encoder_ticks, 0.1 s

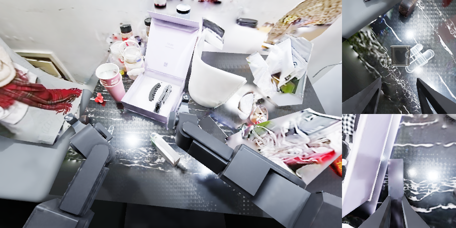R joints -19 4 55 -81 -36 -57 47, 521 -11 22, 46 9 -88, -11 -98 -15, 15. L joints -4 -14 -17 105 -4 68 -83, 412 296 82, 28 32 -90, 75 -66 0, 54. Torso joints 27. Base. Camera 219 25 614, 50 0 -87, -1 -100 0
1835,2098,2668,1131,1634,1403,2582,15,1997,1884,1852,3248,1999,2820,1108,54,27,0,0,2048

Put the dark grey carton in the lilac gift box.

1835,2098,2668,1131,1634,1403,2582,9,1997,1884,1853,3251,1998,2820,1107,55,27,0,0,2048
